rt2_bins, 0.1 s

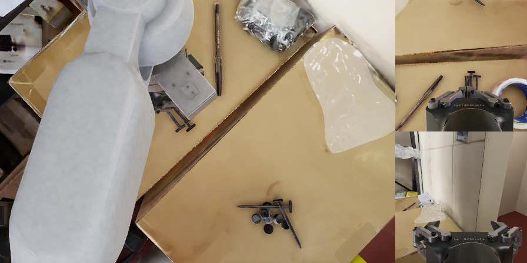R 420 -342 180, 93 26 -28, 27 -96 1, 102. L 613 127 40, -24 -20 -95, -66 75 1, 3. Camera 593 151 720, -3 -7 -100, 2 -100 7

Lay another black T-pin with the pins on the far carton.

0 128 128 128 128 128 128 0 128 128 125 128 127 128 255
